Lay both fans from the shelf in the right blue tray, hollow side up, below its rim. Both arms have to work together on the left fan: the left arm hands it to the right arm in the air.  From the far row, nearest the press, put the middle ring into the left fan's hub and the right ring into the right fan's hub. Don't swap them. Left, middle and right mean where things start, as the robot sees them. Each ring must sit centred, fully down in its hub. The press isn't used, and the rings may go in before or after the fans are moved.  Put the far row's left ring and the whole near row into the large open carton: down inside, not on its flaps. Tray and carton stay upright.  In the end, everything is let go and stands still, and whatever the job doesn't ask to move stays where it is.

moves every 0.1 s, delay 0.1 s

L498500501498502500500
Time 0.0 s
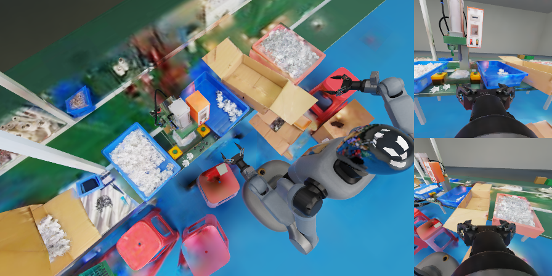C574 R683784418427557538547500588103e770757306 L536821334448526581584497555104e632801202

L497500502497505500500
L493498505495510501489e453499482
L490500506492513501489e439499480
L486499507489516502481
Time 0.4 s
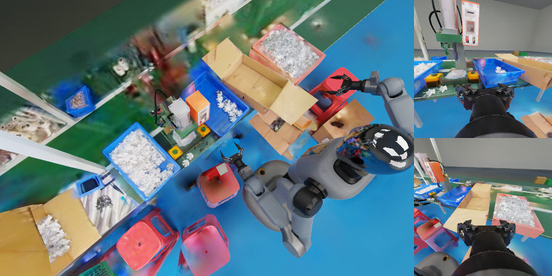C574 R683784418427557538547500588103e770757306 L535822335457532584589500545098e621801198

L486499508488519501487
L482498508488519501482
L481500507488519501488
L482501507488519501482e415468501
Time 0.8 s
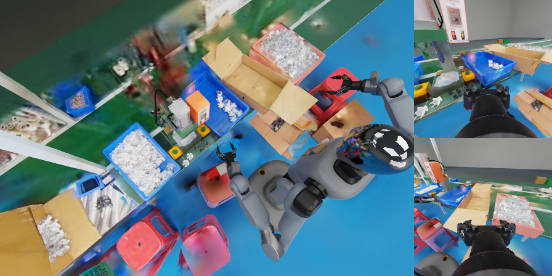C574 R683784418427557538547500588103e770757306 L530822339485548586599506514075e586796196

L482502507487518501487e416459505
L485505506487519501481
L485504506487519501487
L484505506487519501482
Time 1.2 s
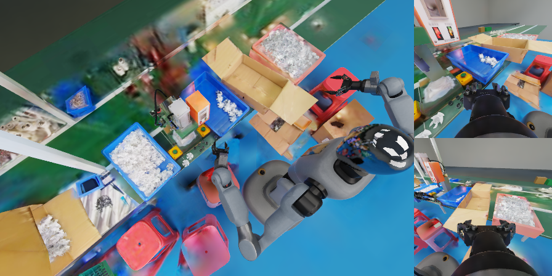C574 R683784418427557538547500588103e770757306 L526823342509564576598507483054e556782202

L484503506488518501488e450469535
L484504506488518501482e458477540
L484504505487518501487
L484508511491513500488
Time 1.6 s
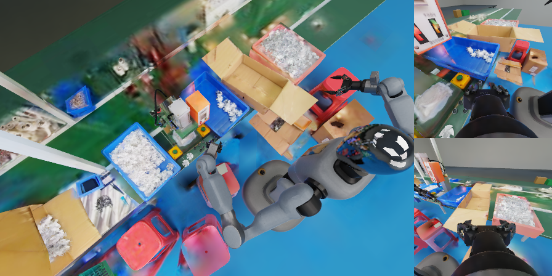C574 R683784418427557538547500588103e770757306 L523825344529577557589501454033e539774216

L483513515495507500494
L490519510497503500500
L496518507e496498508
L499512503e498496501
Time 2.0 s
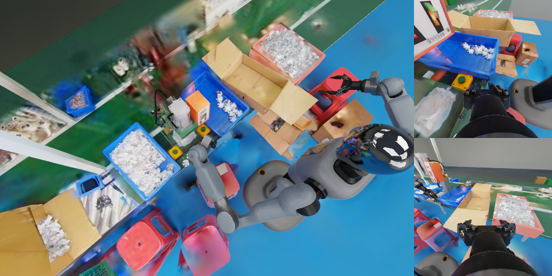C574 R683784418427557538547500588103e770757306 L519831349532579552585500448028e534774228

L499504500
L498499500
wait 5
L501506503
L504511506
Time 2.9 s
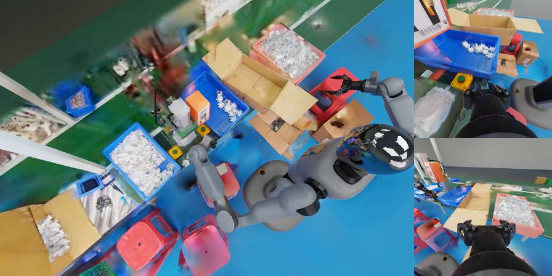C574 R683784418427557538547500588103e770757306 L518832349532579552585500448028e534774229

L507516508
L508517508
L507516506
L506513505
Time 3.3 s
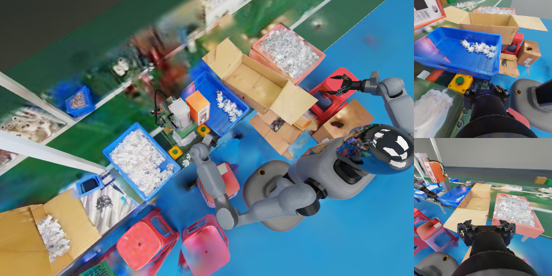C574 R683784418427557538547500588103e770757306 L521837353532579552585500448028e534776231

L504509502500500500472e499498501
L503505500500500500472e498496499
L500501499499500500483
L501501500499500500483
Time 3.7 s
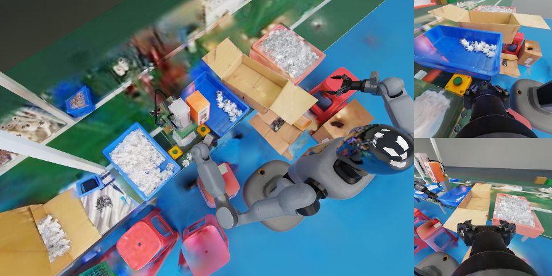C574 R683784418427557538547500588103e770757306 L521839354531579552586500448018e534776231

L501501500500500500483
L502501499
L502501499
hold
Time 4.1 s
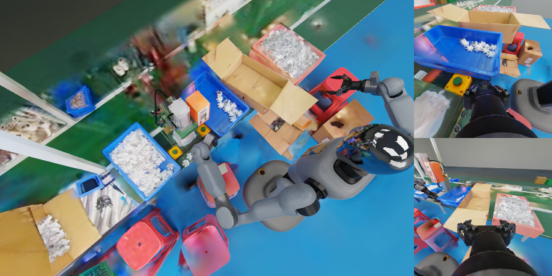C574 R683784418427557538547500588103e770757306 L521839354531579552585500448018e534776231

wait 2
L497490498
L494479496
L487458495
L483443494
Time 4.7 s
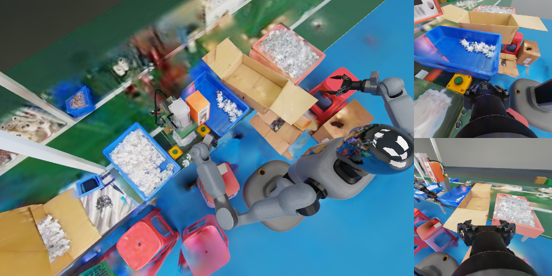C574 R683784418427557538547500588103e770757306 L520832351532580551585499448018e532772230

L484433497
L489430501
L513447522502498500490e489479510
L533465540502495500490e489479514
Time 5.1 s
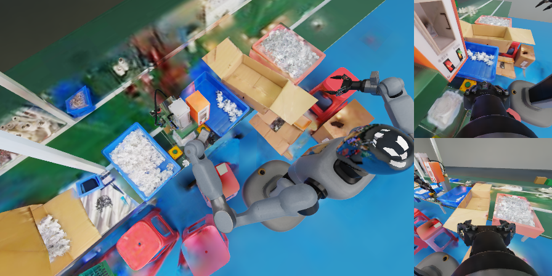C574 R683784418427557538547500588103e770757306 L516806353530579554587500451018e528762232

L552486546500498500490
L552490548501498501490
L548495547500495502490e483425530
L551496549500495502490e489437542
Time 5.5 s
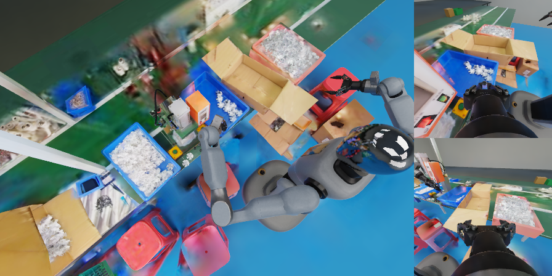C574 R683784418427557538547500588103e770757306 L536802373529577557590498456018e523745241

L554495549500497502490e495454550
L550494546500497502490
L547494546501497501490
L550495546501497500490
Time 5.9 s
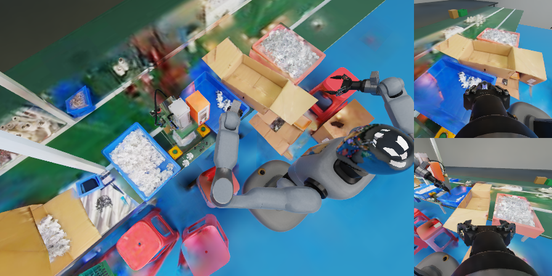C574 R683784418427557538547500588103e770757306 L559800393525577559592499462018e522730261

L549495547501496500490e511488556
L547495547501497501490e516491557
L546494548501497501490
L546494550501496500490
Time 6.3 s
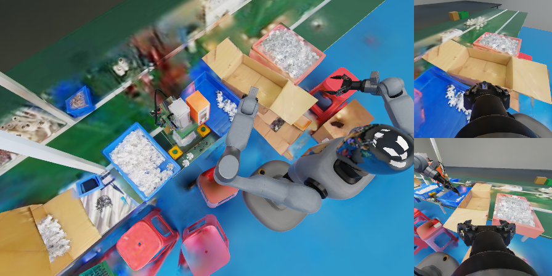C574 R683784418427557538547500588103e770757306 L579799413521576561594500467018e528728285

L544507549501496500490
L539520549501496500490e532506553
L525540542e531511544
L511553536
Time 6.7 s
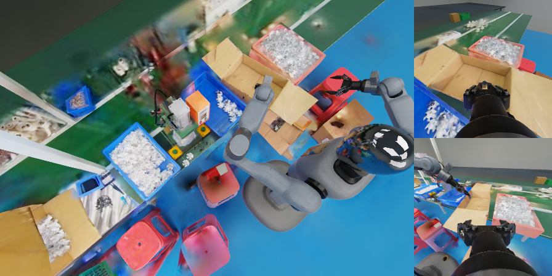C574 R683784418427557538547500588103e770757306 L598806432520575563595499470018e540733305

L501560529
L503557527
L500542521
L498532515
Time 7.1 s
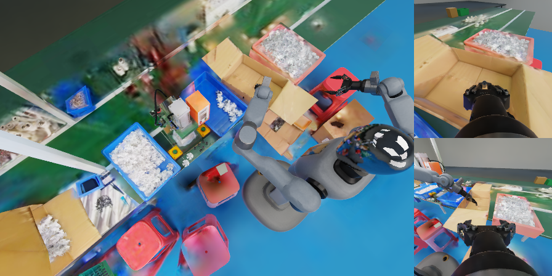C574 R683784418427557538547500588103e770757306 L601829442519576562596499471018e550742316

L497522513
L500519509
L499510505501499500514
L498503502501500500510
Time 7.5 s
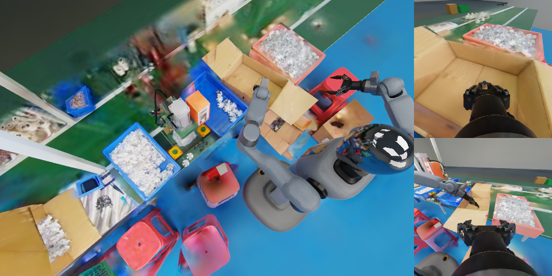C574 R683784418427557538547500588103e770757306 L601837446519575563596499472019e554747319

L499499502500500500507
L498499501
L499498501
hold
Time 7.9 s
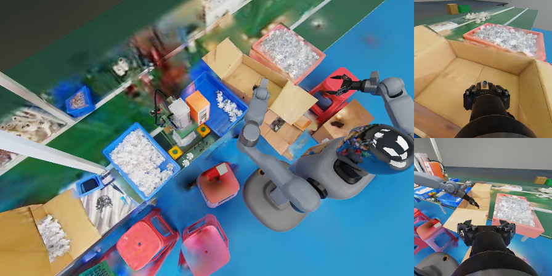C574 R683784418427557538547500588103e770757306 L600837446519576563596499472027e553747318

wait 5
L499491495
L497482490
L493466482
L493456475
L491450468
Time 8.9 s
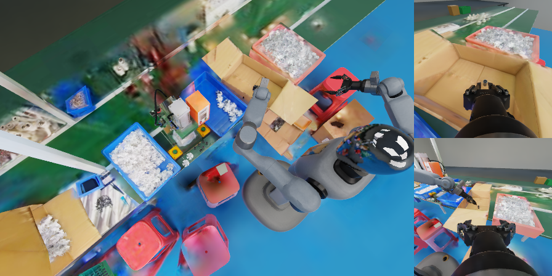C574 R683784418427557538547500588103e770757306 L597827440518576563596499473027e548742314

L490450462
L478465456500492500500
L469478453500484500500e474479461
L468495449499482499500e477485461
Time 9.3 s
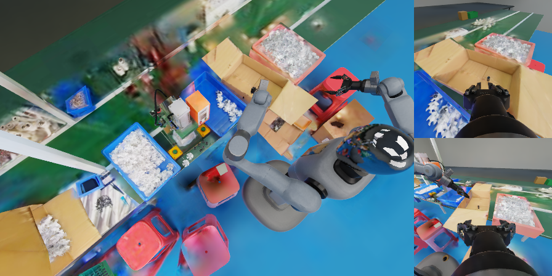C574 R683784418427557538547500588103e770757306 L587810425512576564599499483027e535733299

L461501451499481500500
L460508450498481500500
L461507451499481499500
L461507451499481499500
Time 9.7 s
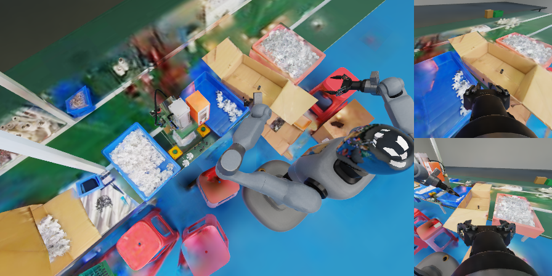C574 R683784418427557538547500588103e770757306 L567810403490576564599499517027e526731281

L459508450499480499500
L460508452499480499500e490517461
L460509451498480499500e492520461
L460507452499480498500
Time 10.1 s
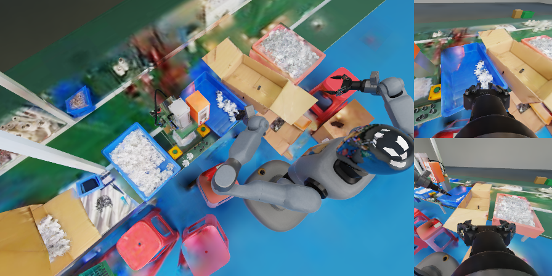C574 R683784418427557538547500588103e770757306 L547813382471578556589499546027e522734265

L458505453500480499500
L457506453499480499500
L459507453499480499500
L458506453499478499500e501510469
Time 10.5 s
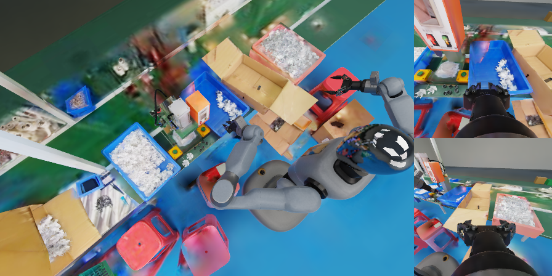C574 R683784418427557538547500588103e770757306 L528814363456578545571499571027e521737251

L461507452498478499500e502510472
L466509453499480499500
L470513453500482499500
L479527470500490500500
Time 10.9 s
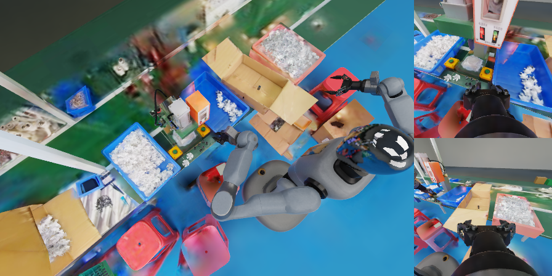C574 R683784418427557538547500588103e770757306 L513818344446579529546499589027e521740241

L487539488
L493536495
L494525497
L497512500
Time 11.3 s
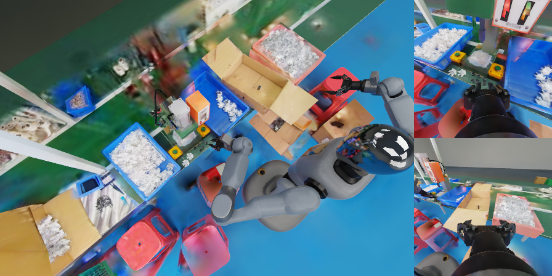C574 R683784418427557538547500588103e770757306 L509830341445579528545499589027e522743238

L499505499
hold
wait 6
L497508501
L494516503
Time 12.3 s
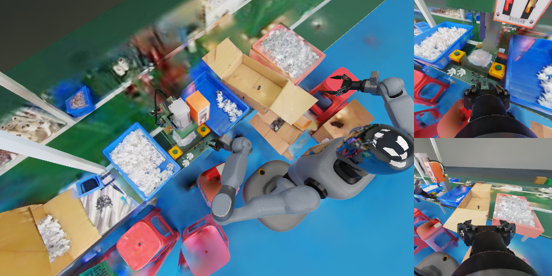C574 R683784418427557538547500588103e770757306 L509831341445579528545499589027e522744239

L491521503
L490521504
L491518503
L493516502
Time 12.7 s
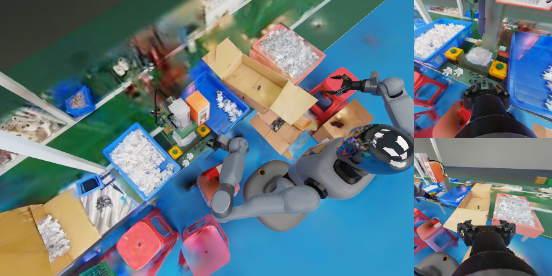C574 R683784418427557538547500588103e770757306 L506840343445579528545499589027e522746242

L496509501499499500473
L498504499499499500473
L500501499500500499483
L500501499500500499483
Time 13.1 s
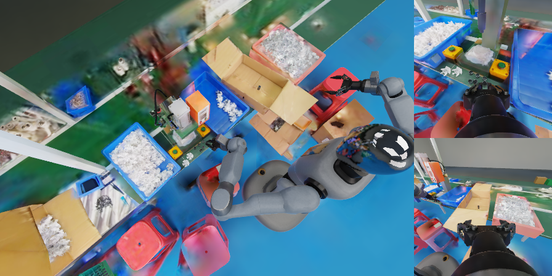C574 R683784418427557538547500588103e770757306 L504842344445579528544499590018e522747243

L500500498500500500483
hold
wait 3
L499488501
L499476502
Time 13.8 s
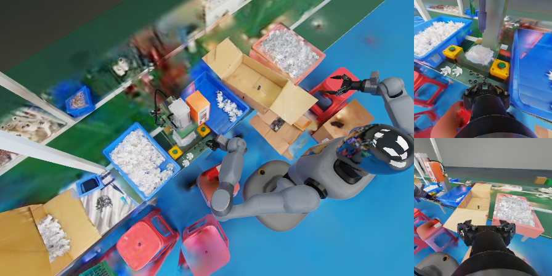C574 R683784418427557538547500588103e770757306 L505841343446580527544500590018e522746243

L499456511501501500490
L501444518501503500490
L513440529502512501490
L527445533502520501490
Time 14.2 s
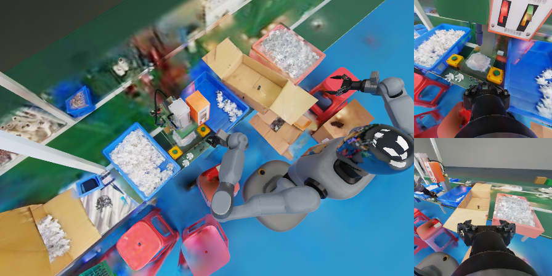C574 R683784418427557538547500588103e770757306 L506825347447580529548501588018e521742242

L541460538502523500490e499494501
L546471542503524500490e499501510
L553485543502524500490
L554492543501522500490
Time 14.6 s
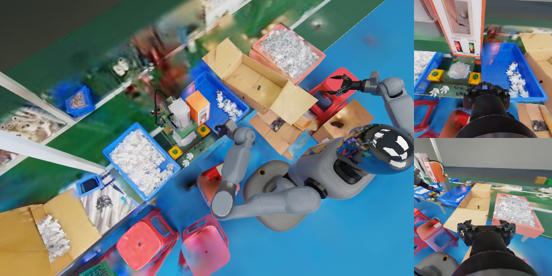C574 R683784418427557538547500588103e770757306 L525811364461579547577499564018e521739246

L555492545501522500490
L551492544502522501490e501507531
L550492544502522501490e502508532
L553496543501522500490
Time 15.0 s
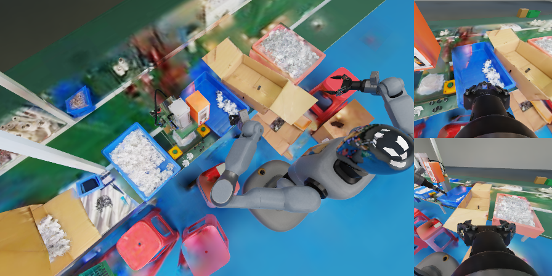C574 R683784418427557538547500588103e770757306 L549809382479578559594499534018e521740259

L552494544501521500490
L550494543501521500490
L549492544502521500490
L548493544502521500490e512483543
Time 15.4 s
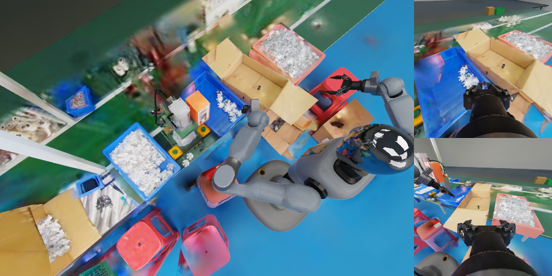C574 R683784418427557538547500588103e770757306 L572808399500578563600498502018e524739276

L549493544501521501490e515479546
L546493543501521502490
L544503544501520501490
L539514545501519501490
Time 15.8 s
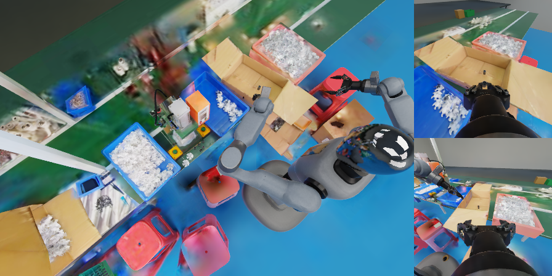C574 R683784418427557538547500588103e770757306 L595806417521577561595499469018e532736294

L528533542500510500490e530500545
L517548538e531510541
L510553531
L508551528
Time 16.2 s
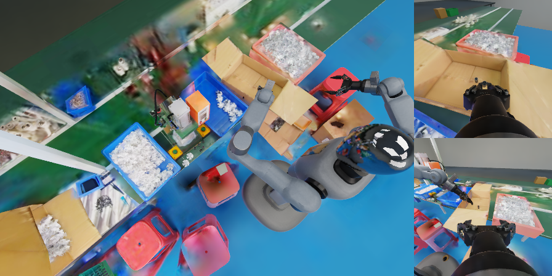C574 R683784418427557538547500588103e770757306 L605821430526576559592499460018e542738309

L504540521
L502530516
L500520513
L502518509
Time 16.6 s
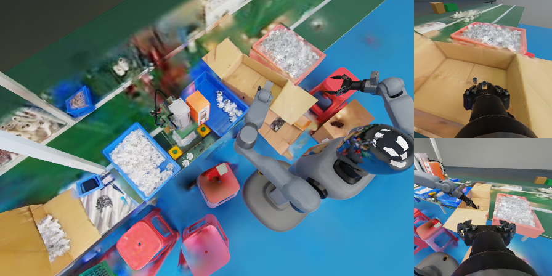C574 R683784418427557538547500588103e770757306 L608836438526577559592499460018e551747317

L500510505500500500514
L501503502500500500510
L500498502501500500508
L501498502
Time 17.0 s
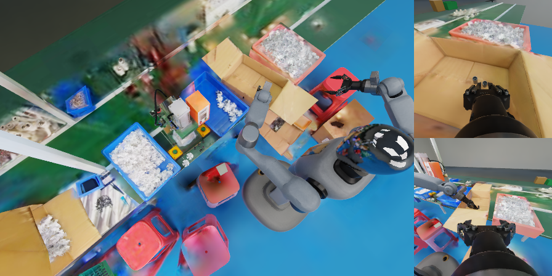C574 R683784418427557538547500588103e770757306 L608840440526577559592499461026e553749318

L501498501
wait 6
L498490495
L496481490
L493465484
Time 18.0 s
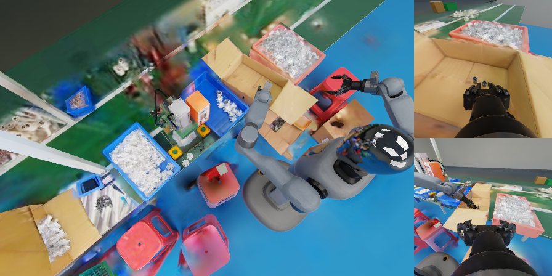C574 R683784418427557538547500588103e770757306 L607836438526576559592499461027e550746315

L493454478
L489447472
L487446467
L476459460500498501500e472461463
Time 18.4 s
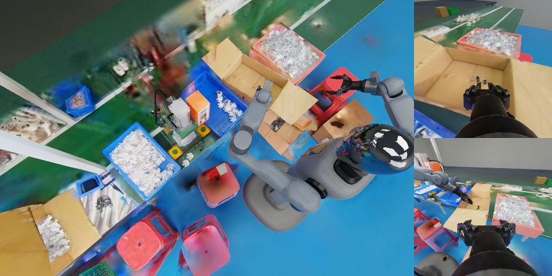C574 R683784418427557538547500588103e770757306 L601817427526577559592499461027e539736304

L468471456500496501500e473465458
L459491453499494501500
L456502453499493500500
L456508452498494500500
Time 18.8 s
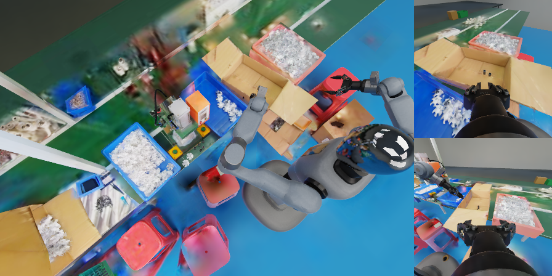C574 R683784418427557538547500588103e770757306 L583810409520577561595500470027e528726285

L455506454499493500500e485486451
L454505456499493500500e489485451
L454506454498493500500
L453506455499493500500
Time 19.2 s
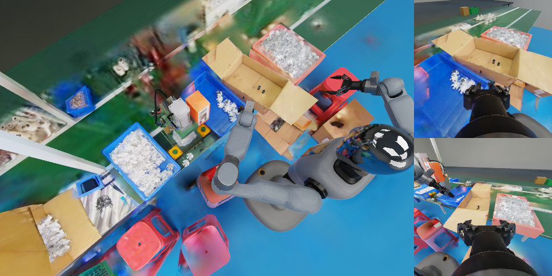C574 R683784418427557538547500588103e770757306 L562812391513578562598499481027e522723264

L454506455499493500500
L453505456499493500500
L453505456499493500500
L452506455499492500500
